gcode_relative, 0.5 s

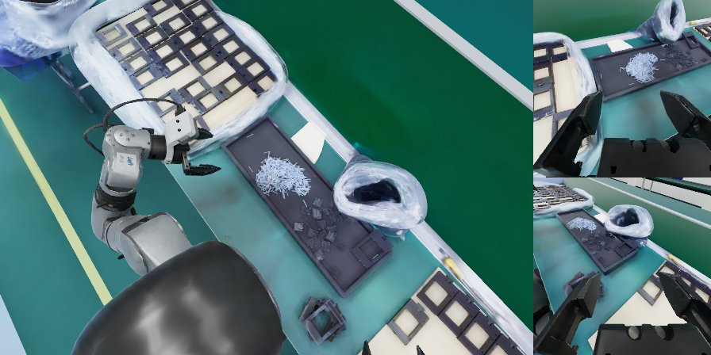R 196 -225 130, 62 66 -42, 76 -65 10, 80. L 157 277 124, 74 -34 -58, -36 -93 9, 80. Camera 107 16 663, 19 25 -95, 80 -61 0

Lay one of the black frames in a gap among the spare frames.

T1 G91 G1 X-23.4 Y35.1 Z-41.7 A-10.7 B11.6 C26.2 S79.8
